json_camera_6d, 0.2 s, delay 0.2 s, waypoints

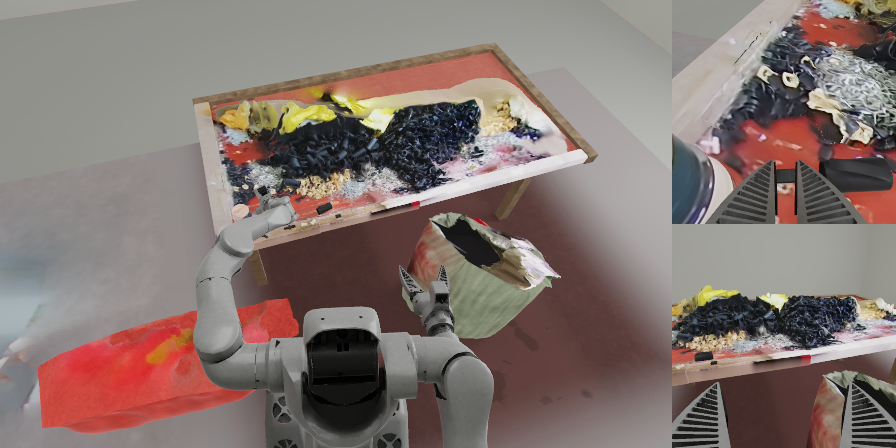R 263 139 1213, -4 -58 81, 100 -3 2, 119. L -307 -61 1600, -41 -5 91, 80 -50 33, 19. Camera 1320, 1 -55 -83
{"right": {"position": [0.263, 0.139, 1.213], "rotation": [-0.007, -0.813, -0.582, 0.999, -0.027, 0.025], "gripper": 0.119}, "left": {"position": [-0.307, -0.061, 1.600], "rotation": [-0.438, -0.866, -0.240, 0.800, -0.497, 0.335], "gripper": 0.019}}

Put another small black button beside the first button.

{"right": {"position": [0.263, 0.139, 1.213], "rotation": [-0.007, -0.813, -0.582, 0.999, -0.027, 0.025], "gripper": 0.119}, "left": {"position": [-0.299, -0.071, 1.575], "rotation": [-0.435, -0.868, -0.237, 0.803, -0.494, 0.335], "gripper": 0.009}}
